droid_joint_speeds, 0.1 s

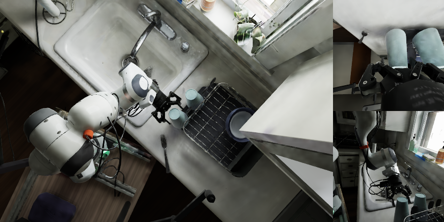R joints -36 2 16 -149 -78 116 148, 315 -326 322, -26 -83 -49, 96 -29 0, 88. Camera 274 -294 1629, 3 2 -100, 42 -91 0

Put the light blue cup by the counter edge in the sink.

[0.01, -0.01, -0.01, 0.00, 0.00, 0.01, 0.00, 0.00]
